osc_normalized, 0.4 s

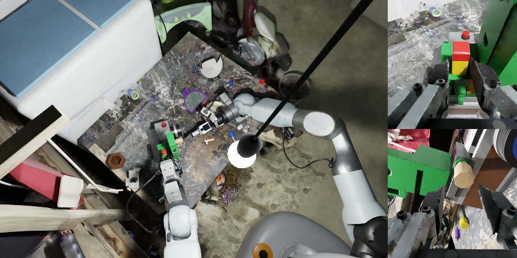R 671 -231 91, 46 89 -8, 23 -20 -95, 37. L 694 -107 178, 66 -56 -51, -65 -76 -1, 22. Camera 483 17 1099, 17 -28 -94, -85 -53 0

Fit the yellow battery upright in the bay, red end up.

[0.000, 0.000, 0.000, 0.000, 0.000, 0.000, 0.20, 0.000, -0.001, 0.029, 0.000, 0.000, 0.000, 0.32]
